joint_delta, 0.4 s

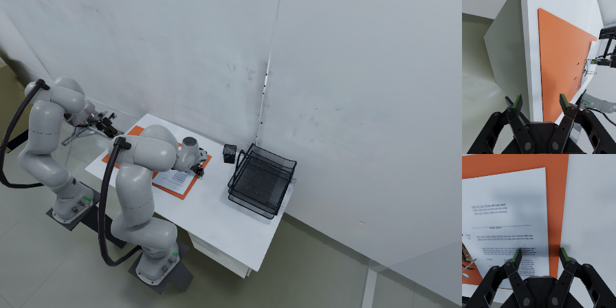R joints 15 18 1 -143 18 162 -3, 449 -174 5, 0 11 -99, 4 -99 -11, 87. L joints -3 38 37 -122 -60 104 76, 434 428 9, 2 -71 -71, 2 -71 71, 88. Camera -92 -736 1238, 52 28 -81, 48 -88 0

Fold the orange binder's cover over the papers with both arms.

R562508481514464496585499 L492492503485497507504500
